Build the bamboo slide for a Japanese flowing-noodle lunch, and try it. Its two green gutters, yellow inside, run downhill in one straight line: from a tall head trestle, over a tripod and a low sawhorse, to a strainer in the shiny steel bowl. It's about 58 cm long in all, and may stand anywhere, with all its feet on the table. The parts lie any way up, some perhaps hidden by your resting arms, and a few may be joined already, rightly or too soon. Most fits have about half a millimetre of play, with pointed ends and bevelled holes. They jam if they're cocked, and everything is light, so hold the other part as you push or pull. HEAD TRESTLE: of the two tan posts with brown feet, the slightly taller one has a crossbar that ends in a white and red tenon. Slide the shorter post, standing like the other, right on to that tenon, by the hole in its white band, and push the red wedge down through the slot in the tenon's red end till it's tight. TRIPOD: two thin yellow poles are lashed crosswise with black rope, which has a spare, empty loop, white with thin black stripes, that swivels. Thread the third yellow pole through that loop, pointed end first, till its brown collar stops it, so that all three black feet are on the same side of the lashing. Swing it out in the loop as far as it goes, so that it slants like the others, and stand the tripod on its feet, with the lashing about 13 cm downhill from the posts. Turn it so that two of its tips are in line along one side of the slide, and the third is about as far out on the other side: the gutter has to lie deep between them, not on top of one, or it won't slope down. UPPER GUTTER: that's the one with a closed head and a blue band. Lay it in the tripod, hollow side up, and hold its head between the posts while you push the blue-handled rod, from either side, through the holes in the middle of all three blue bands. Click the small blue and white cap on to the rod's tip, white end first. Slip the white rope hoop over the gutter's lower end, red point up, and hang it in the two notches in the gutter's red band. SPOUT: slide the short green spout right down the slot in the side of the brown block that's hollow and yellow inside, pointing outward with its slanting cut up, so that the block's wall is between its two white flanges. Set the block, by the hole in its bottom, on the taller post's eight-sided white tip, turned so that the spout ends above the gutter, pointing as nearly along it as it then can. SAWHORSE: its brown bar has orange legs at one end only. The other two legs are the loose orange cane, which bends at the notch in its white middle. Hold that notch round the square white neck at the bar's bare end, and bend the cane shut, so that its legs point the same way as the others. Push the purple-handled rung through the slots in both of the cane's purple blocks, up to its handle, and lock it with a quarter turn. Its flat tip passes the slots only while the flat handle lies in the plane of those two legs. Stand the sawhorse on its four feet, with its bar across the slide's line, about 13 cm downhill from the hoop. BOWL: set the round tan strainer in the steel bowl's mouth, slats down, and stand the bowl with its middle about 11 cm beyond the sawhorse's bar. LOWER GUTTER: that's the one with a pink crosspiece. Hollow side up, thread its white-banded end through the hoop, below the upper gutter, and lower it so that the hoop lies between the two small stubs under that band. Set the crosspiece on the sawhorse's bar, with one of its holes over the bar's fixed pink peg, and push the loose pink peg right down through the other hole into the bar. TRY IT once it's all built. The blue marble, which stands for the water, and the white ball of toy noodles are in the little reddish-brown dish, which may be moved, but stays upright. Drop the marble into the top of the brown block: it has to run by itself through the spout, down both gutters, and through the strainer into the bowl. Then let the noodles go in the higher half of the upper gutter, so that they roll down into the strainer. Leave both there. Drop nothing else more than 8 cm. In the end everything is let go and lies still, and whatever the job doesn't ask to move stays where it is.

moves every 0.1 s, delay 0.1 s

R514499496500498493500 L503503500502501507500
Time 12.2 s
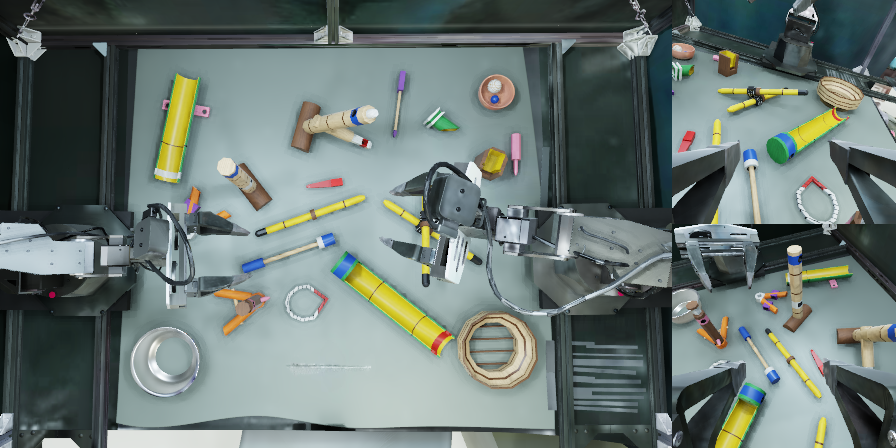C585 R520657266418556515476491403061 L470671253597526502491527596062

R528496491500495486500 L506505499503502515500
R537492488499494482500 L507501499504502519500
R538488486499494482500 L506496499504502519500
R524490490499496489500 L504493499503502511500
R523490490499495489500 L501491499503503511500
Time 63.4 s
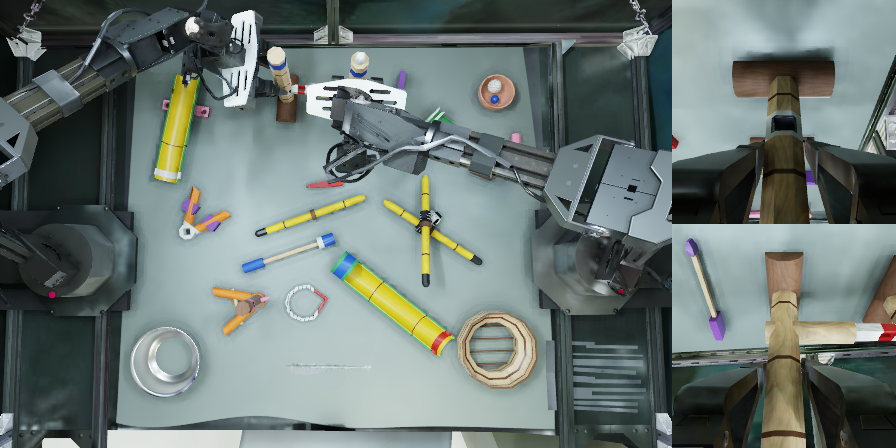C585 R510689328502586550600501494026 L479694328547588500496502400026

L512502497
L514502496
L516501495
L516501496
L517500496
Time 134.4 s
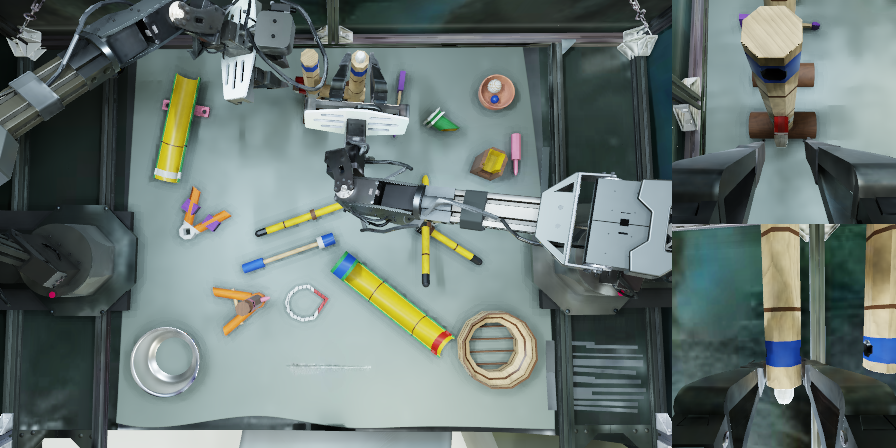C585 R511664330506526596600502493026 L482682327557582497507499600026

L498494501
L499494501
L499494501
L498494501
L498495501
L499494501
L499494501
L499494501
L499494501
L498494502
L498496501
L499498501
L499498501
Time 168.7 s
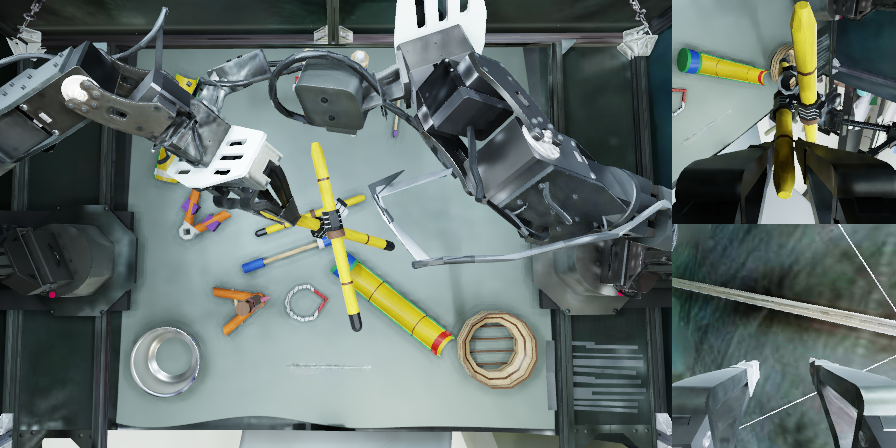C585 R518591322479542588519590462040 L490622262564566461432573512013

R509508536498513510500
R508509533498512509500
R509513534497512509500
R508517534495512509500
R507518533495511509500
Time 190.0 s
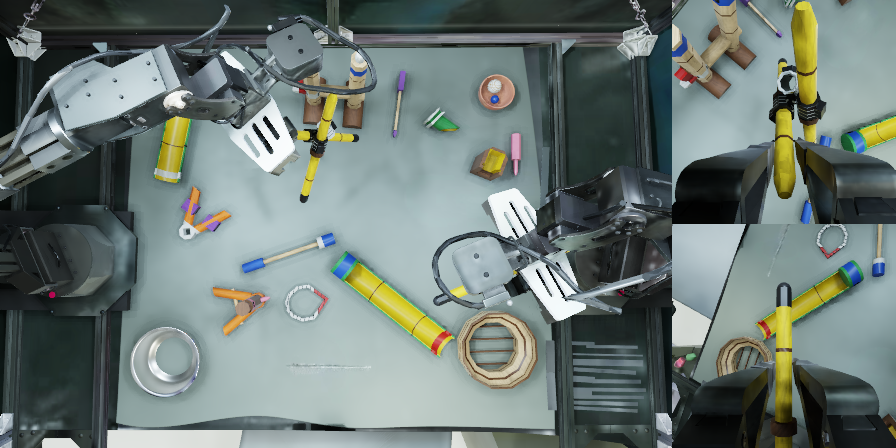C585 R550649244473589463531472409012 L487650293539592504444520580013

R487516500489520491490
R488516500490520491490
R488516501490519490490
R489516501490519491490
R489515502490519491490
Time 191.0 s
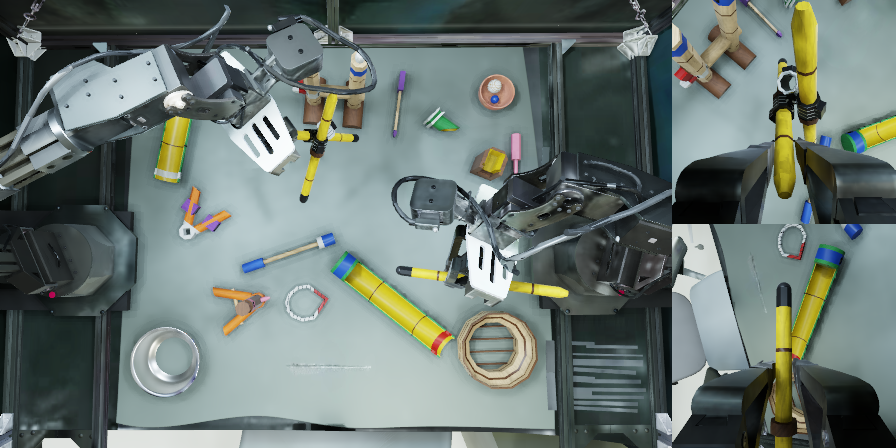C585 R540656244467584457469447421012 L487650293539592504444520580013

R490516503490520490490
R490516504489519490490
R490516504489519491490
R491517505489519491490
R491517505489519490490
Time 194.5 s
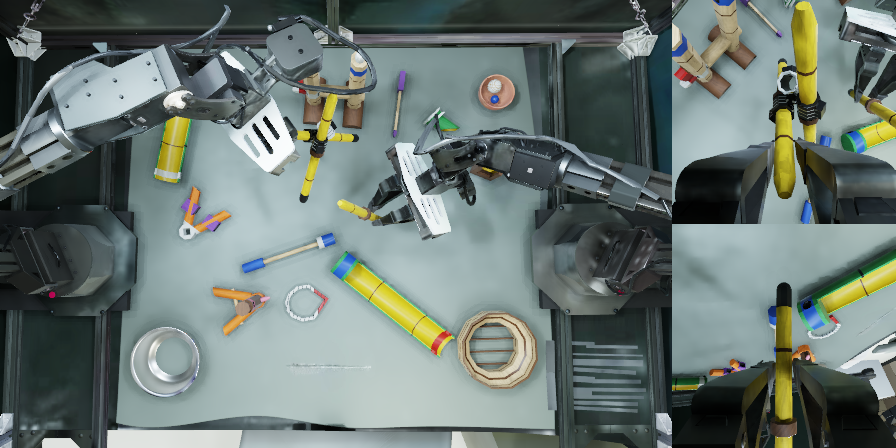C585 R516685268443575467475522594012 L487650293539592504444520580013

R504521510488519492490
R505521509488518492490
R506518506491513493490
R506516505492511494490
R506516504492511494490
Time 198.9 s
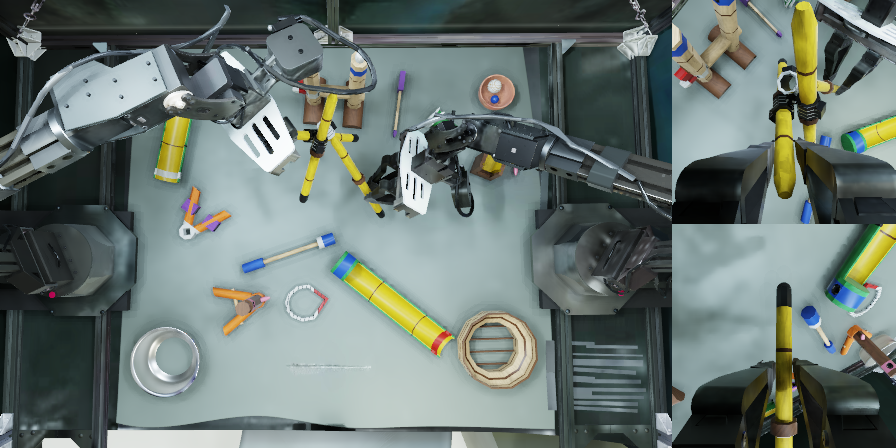C585 R514690278443577471514543589012 L487650293539592504444520580013

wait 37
R501502499501500499490
R502504498
R503506497
R504508494
R505507493
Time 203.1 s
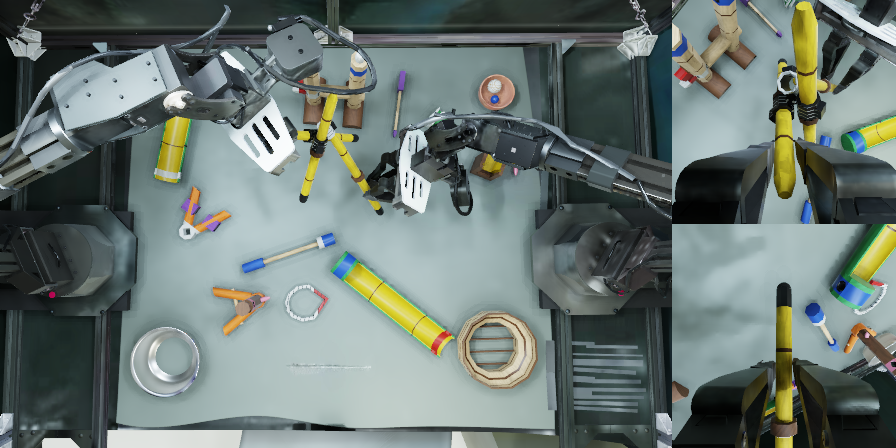C585 R514691279442577473515542590012 L487650293539592504444520580013

R504505493
R503504494
R503504495
R503504495
R503504495
R503503495
R503504495
R502503495
R502502496
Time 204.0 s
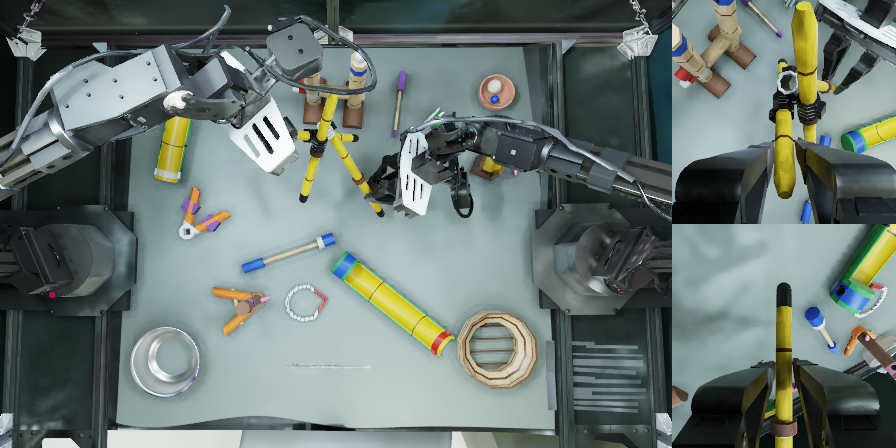C585 R514692278443577473515542590012 L487650293539592504444521580013

R503502497
R503502497
R502502497
R502502497
R503502497
R502502497
R502502496
R502502497
R502502497
R503503496
R503504496
R503504496499498499490
R502504495
R503504496
R502503497
R502502498
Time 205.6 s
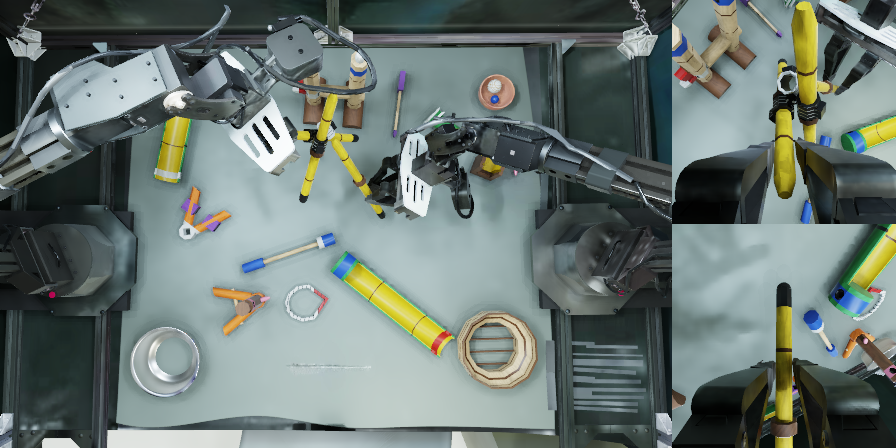C585 R515692278443577472514542590012 L487650293539592504444521580013

R501501498
R501500498
R501500499500500500490
hold
hold
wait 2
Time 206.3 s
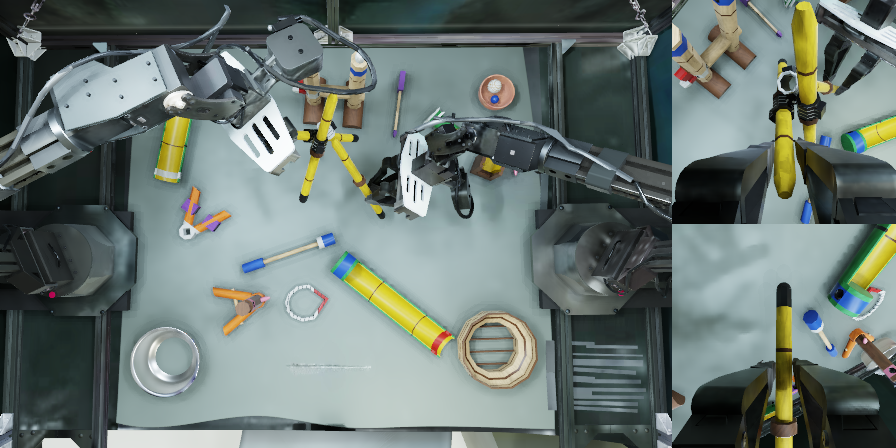C585 R515692278443577472514542589012 L487650293539592504444521580013

hold
R500498500
R499496501
R498493502
R496491503
R496492504
R496493503
R497495502
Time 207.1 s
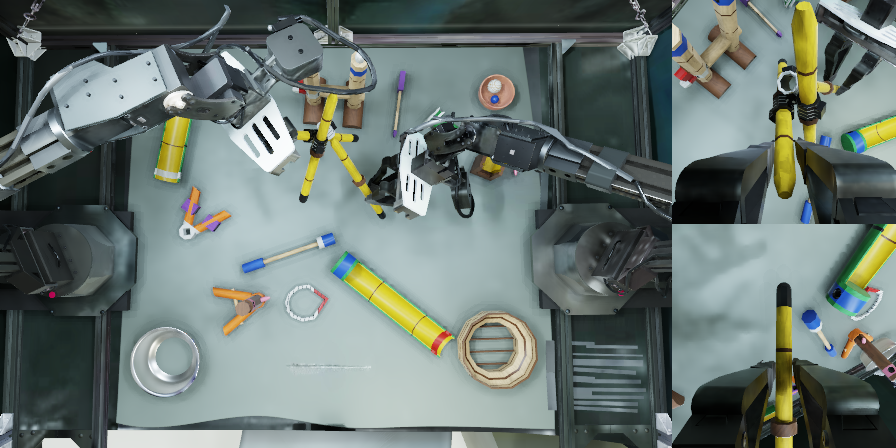C585 R515691278444578471514543589012 L487650293539592504444521580013

R497495503
R497495503
R497495502
R497495503
R497495503
R497495502
R497495502
R497495503
R497495503
R497495502
R497495503
R498495503
R498496502
R499498501
R499498502
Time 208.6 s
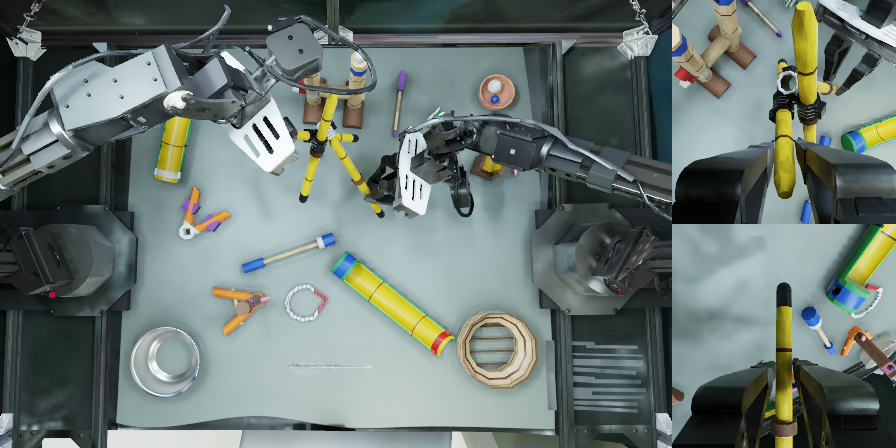C585 R514690278443577472514542590012 L487650293539592504444521580013

R499499502
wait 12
R499498501
R499497501
R498495502
R498496503
R498495503
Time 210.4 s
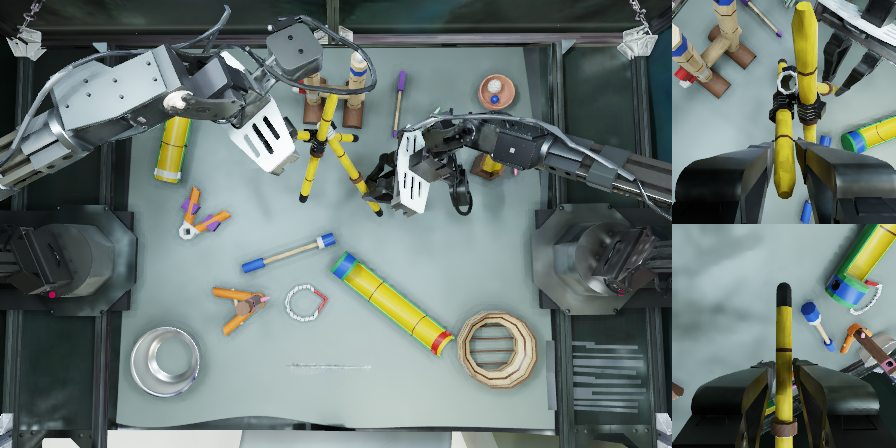C585 R513689279443577472513542590012 L487650293539592504444521580013

R498496504
R498495504
R498495504501500500490
R498495504
R498495503
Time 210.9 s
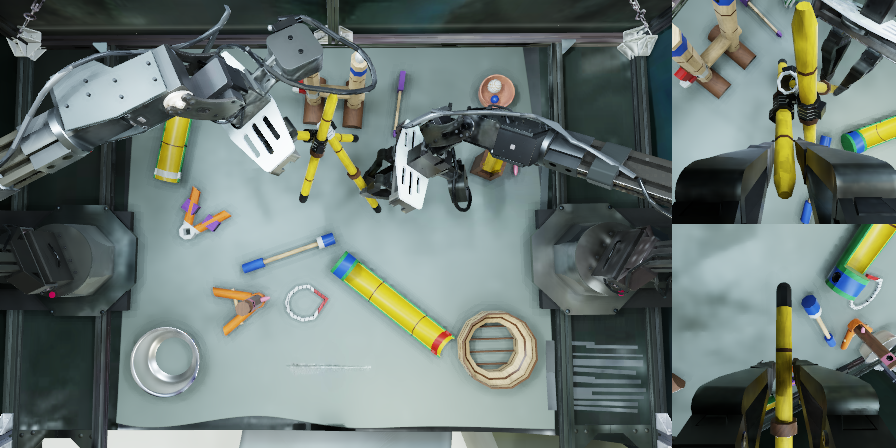C585 R512687280444578472514542590012 L487650293539592504444521580013

R497494504
R497495503
R498496503
R499497501
R499498502
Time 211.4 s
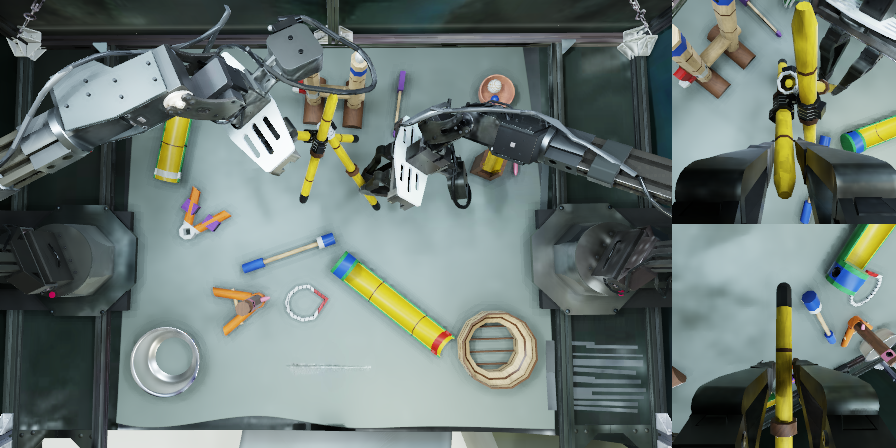C585 R512685281444578472514542590012 L487650293540592504444521580013

R498499502
R499499501
R498498501
hold
R499499501
R499499501
R498499501
R498498502
R498499501
R498498501
R498498502
R498499502
R498498501
R496495503
R494491505
R493488507
R493488508
R493489507
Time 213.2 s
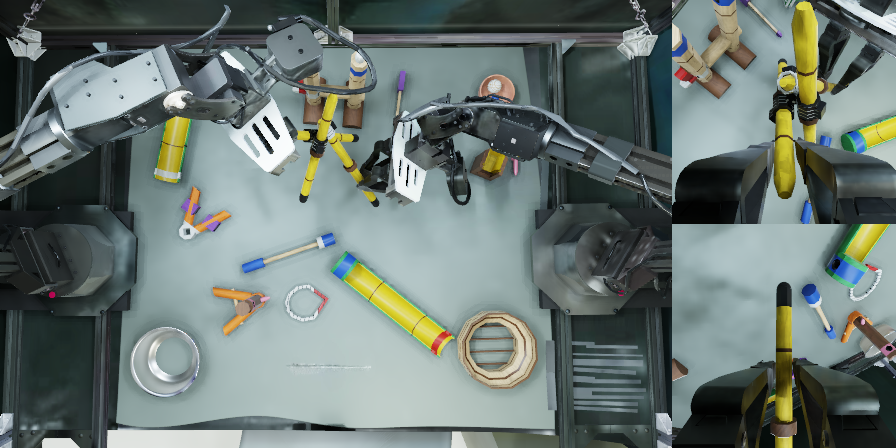C585 R510682283444578473514542590013 L487650293539592504444520580013

R493490507
R493490507
R492489507
R492490507
R493491506
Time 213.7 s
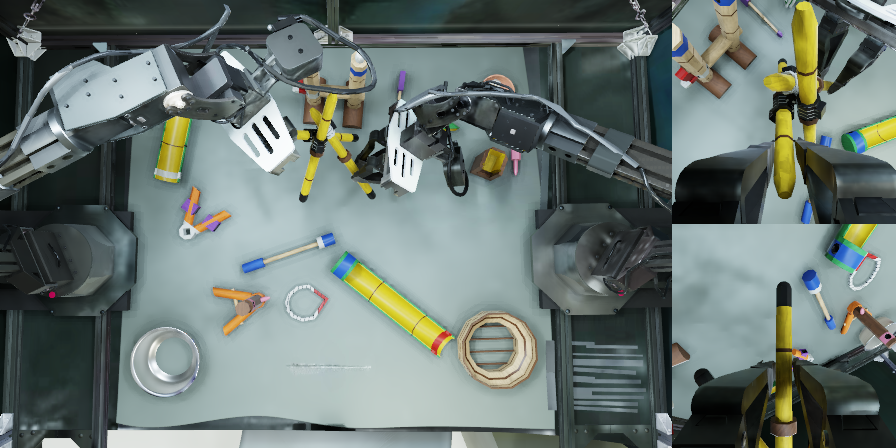C585 R508678286444578473514542590012 L487650293539592504444520580013

R493491506
R493491506
R493491506
R493491506
R494491506
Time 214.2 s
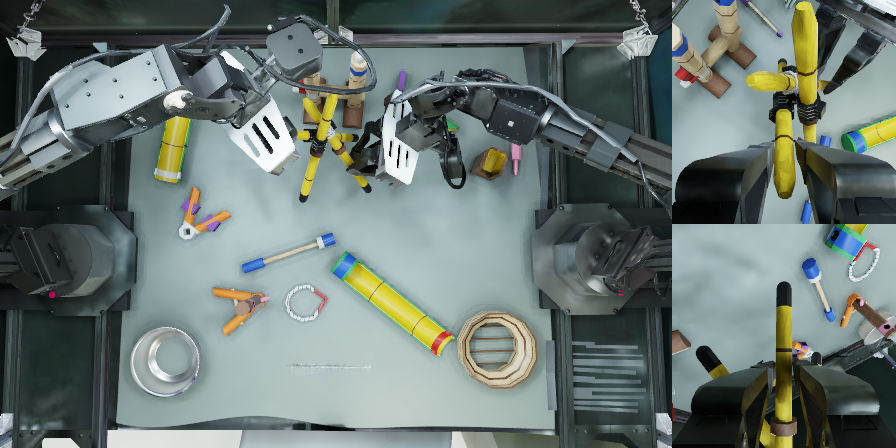C585 R506674288444578472514542590012 L487650293539592504444520580013

R494491506
R493491506
R493490506
R493490506
R492488506
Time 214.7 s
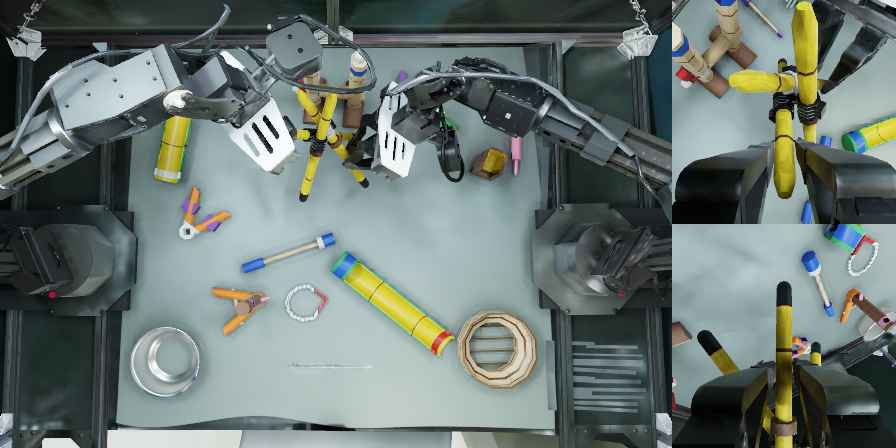C585 R505672289445579472514542590012 L486650294539592505443520580013

R493490505
R494493503 L501501499
R496497501
R497498501
R497498501
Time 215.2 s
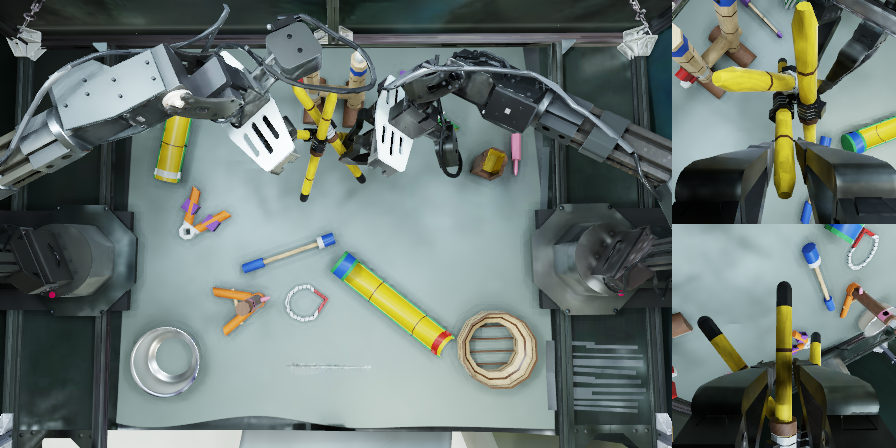C585 R503669290444578472514542590012 L487650293539592504444521580013

R498499502
R497499501
R497499501
R497499501
R498498501
R498498501
R497498501
R497498501
R498498501 L501500499504500503490
R498498501 L501498498507500506490
R498497500500500500490 L503497497509499508490
R498497500 L503497497509499508490
R498497500499500500490 L503497497509499508490
R498496499 L502497497509499508490
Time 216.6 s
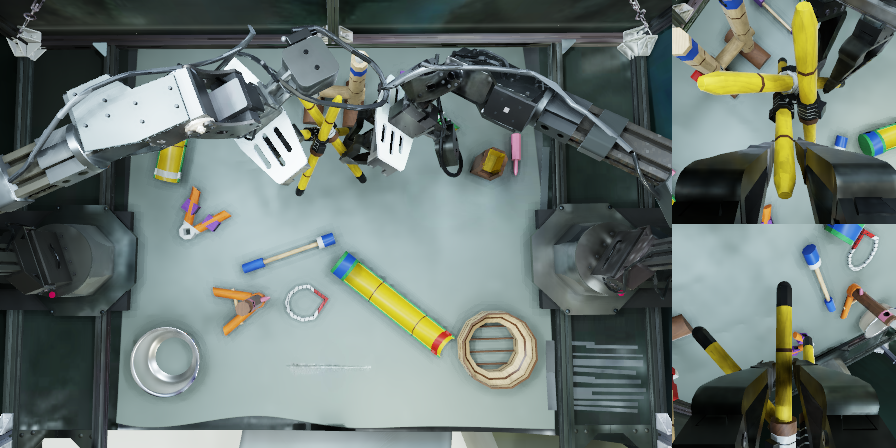C585 R504670290445579472515542589012 L487649293529594516442505582013

R498496500499500500490 L503496497509499508490
R498497500 L503497498510499508490
R498497501499500500490 L503497497510499508490
R498496501 L502497497510499508490
R498496501 L502497497509499508490
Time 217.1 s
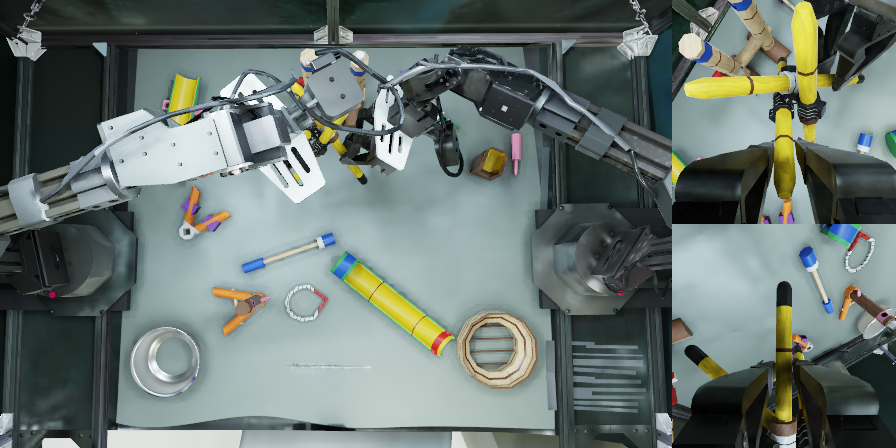C585 R504670290446579470515544589012 L489649291517594529443485581013

R498496500499500500490 L502497497509499508490
R498496500 L503498497509499508490
R498496500 L503497497510499507490
R498496501499500500490 L503497497510499507490
R498496501 L502497497510499507490
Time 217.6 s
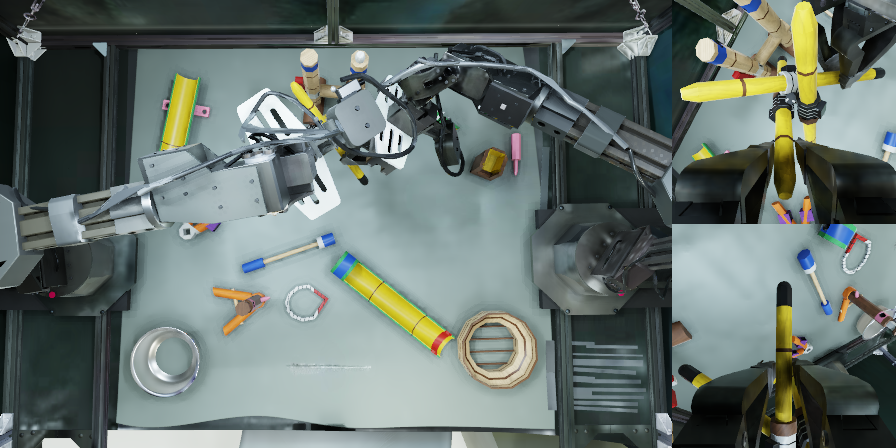C585 R504669290448579469516545588012 L490649290504591542446467578013

R497496500 L503497497510499507490
R498497500499500501490 L503497497510498507490
R497495500 L502497497506499505490
R497496500 L501498498503499502490
R497496500 L500498500
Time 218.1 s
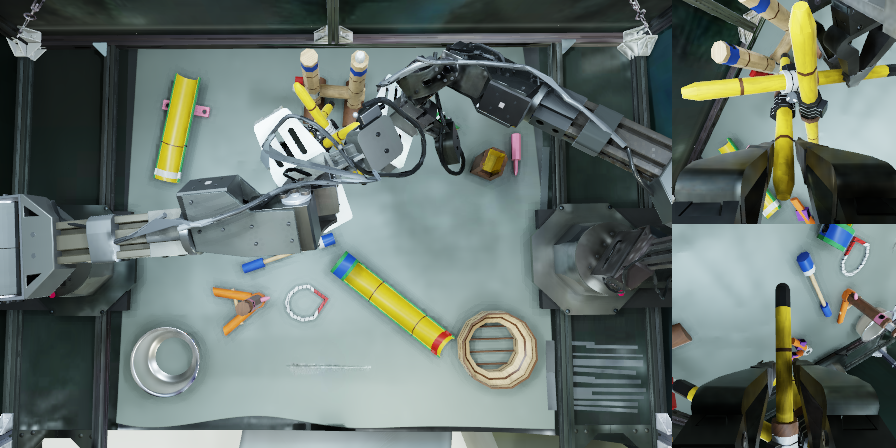C585 R504669290448580469516545588012 L491649289496586551449455573013

R497495500 L500497500
R497495500 L500498499
R497495500 L500497500
R497495500 L500498500
R497495500 L500498500
R497495500
R497495500 L500498500
R497495500 L500498500
R497495500
R497496499
R497497500
